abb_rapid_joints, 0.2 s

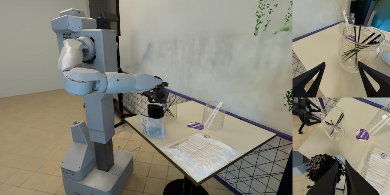R joints -69 -52 87 105 -47 -36 34, 546 -46 235, 9 62 -78, 99 -14 0, 18. L joints -32 4 2 -125 4 26 0, 439 242 134, 92 -1 -39, -1 -100 0, 89. Camera 816 -1125 675, -32 88 -34, 94 34 0
T_ROB_R: MoveAbsJ [-69.5,-51.8,87.2,105.1,-47.3,-35.8,34.2], vmax, fine, tool0;
T_ROB_R: g_MoveTo 18.4;
T_ROB_L: MoveAbsJ [-31.7,3.5,2.3,-124.9,4.0,26.3,0.4], vmax, fine, tool0;
T_ROB_L: g_MoveTo 89.2;

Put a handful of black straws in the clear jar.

T_ROB_R: MoveAbsJ [-69.6,-54.5,87.2,105.3,-47.1,-35.7,35.0], vmax, fine, tool0;
T_ROB_R: g_MoveTo 18.8;
